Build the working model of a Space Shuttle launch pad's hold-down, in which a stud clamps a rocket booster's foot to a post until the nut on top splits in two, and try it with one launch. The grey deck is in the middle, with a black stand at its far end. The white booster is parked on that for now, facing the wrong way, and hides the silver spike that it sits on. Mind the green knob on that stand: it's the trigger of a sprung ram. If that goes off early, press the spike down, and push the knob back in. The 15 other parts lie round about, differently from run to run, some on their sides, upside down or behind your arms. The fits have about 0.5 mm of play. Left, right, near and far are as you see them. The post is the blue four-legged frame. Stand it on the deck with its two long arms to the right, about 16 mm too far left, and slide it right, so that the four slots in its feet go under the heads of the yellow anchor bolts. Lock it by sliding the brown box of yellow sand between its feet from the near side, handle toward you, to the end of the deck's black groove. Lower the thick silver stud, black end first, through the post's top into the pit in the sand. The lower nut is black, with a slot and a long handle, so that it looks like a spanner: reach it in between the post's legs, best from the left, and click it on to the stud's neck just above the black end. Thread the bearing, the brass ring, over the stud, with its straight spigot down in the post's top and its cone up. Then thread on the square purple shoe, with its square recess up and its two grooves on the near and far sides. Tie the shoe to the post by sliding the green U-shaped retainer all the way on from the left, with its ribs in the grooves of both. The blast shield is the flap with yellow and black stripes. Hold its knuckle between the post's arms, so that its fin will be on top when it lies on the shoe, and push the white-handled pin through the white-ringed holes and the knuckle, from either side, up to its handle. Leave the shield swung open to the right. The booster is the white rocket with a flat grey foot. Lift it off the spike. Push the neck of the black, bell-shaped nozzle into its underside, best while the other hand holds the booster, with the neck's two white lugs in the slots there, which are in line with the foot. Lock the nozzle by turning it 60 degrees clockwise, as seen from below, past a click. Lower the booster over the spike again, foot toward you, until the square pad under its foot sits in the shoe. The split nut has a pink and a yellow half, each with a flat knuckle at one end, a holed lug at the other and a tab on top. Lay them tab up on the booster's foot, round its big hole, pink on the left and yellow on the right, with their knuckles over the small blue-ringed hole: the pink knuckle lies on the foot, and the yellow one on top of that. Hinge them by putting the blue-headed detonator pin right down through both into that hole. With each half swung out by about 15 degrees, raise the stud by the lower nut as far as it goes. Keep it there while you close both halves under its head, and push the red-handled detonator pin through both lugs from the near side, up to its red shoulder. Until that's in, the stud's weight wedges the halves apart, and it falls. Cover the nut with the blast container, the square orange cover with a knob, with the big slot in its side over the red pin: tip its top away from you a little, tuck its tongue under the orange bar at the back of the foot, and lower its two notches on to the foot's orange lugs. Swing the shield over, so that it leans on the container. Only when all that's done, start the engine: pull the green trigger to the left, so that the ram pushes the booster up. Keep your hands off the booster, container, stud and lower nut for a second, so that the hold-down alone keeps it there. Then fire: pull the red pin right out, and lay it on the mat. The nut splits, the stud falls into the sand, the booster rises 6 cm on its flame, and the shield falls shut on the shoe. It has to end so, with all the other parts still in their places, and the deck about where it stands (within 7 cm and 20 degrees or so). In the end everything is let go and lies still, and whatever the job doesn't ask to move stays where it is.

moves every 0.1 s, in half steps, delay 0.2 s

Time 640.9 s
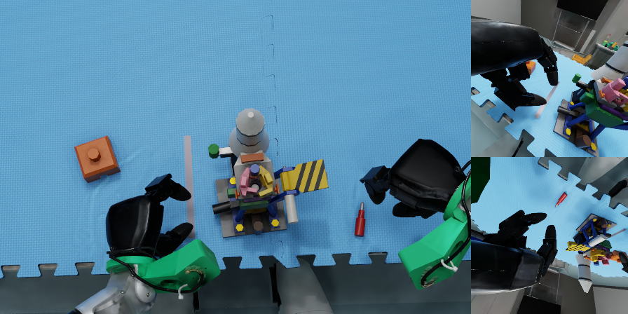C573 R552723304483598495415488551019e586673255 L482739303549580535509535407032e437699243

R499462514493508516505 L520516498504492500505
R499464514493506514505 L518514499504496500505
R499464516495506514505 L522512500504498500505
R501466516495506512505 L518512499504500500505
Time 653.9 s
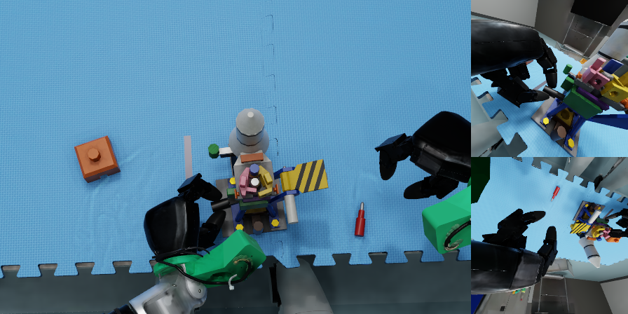C573 R552711307469594484421484559032e584672258 L492743306545578543523536410015e449709247

R426502496529468482513
R426500496529468482509
R428500499531468482507
R428500499531468482506
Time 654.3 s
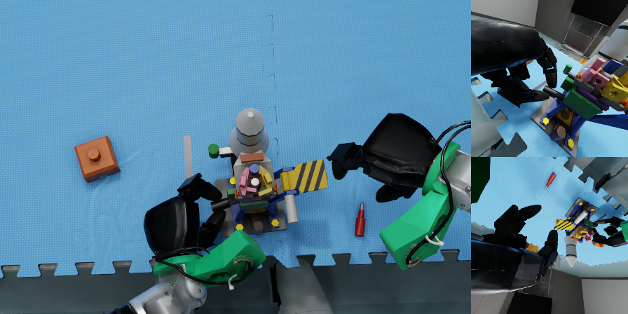C573 R538711307479598494410483539049e583672260 L492743306545578543523536410015e449709247

R428500499531470482506
R428500499531470482506
R428500499531470482505
R436502499529472482505
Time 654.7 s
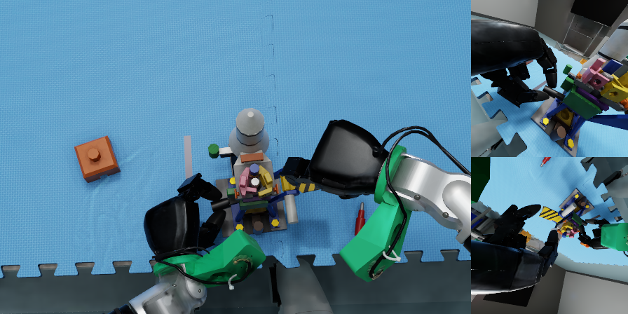C573 R526711306487599506403486520051e581674264 L492743306545578543523536410015e449709247

R456504499521480488505
R464504499517482489505
R468504500517484489505
R466502499517484489505
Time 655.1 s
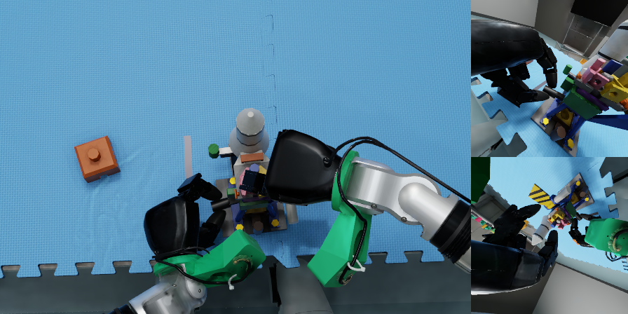C573 R514711305492597521400492501052e575676270 L492743306545578543523536410015e449709247

R474504500515488489505
R480502499511490493505
R488508503508494495505
R492512505506496496505
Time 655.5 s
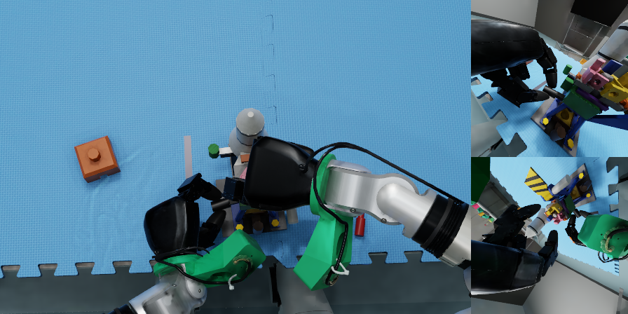C573 R508711305495596528400497492052e571677273 L492743306545578543523536410015e449709247

R491514507506496496500
R491514507506496498500
R492516505506494498500
R492514503506494498500
